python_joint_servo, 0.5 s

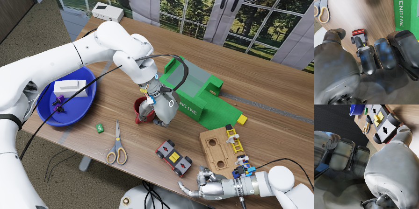R joints -6 -64 -89 -101 -132 -17 -65, 356 -23 89, 49 82 -29, 82 -54 -16, 85, tips -70 -114 233, -67 -215 234, -23 -142 136, -2 -144 133, 17 -151 126. L joints -37 52 94 -92 8 -64 -51, 437 160 229, 11 45 -89, 27 -87 -41, 24, tips -77 146 218, -76 178 219, -45 148 126, -24 150 123, -4 157 116. Camera 111 14 1034, 43 16 -89, 35 -94 0
right.servo_j([-0.106, -1.121, -1.546, -1.757, -2.298, -0.304, -1.128])
right.gripper.move(0.085)
right.move_thumb(-0.070, -0.114, 0.233)
right.move_index(-0.067, -0.215, 0.234)
right.move_middle(-0.023, -0.142, 0.136)
right.move_ring(-0.002, -0.144, 0.133)
right.move_little(0.017, -0.151, 0.126)
left.servo_j([-0.640, 0.910, 1.644, -1.607, 0.136, -1.119, -0.893])
left.gripper.move(0.024)
left.move_thumb(-0.077, 0.146, 0.218)
left.move_index(-0.076, 0.178, 0.219)
left.move_middle(-0.045, 0.148, 0.126)
left.move_ring(-0.024, 0.150, 0.123)
left.move_little(-0.004, 0.157, 0.116)

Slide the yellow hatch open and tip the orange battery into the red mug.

right.servo_j([0.267, -0.965, -1.970, -1.604, -2.324, -0.454, -1.129])
right.gripper.move(0.087)
left.gripper.move(0.026)
left.move_thumb(-0.077, 0.147, 0.218)
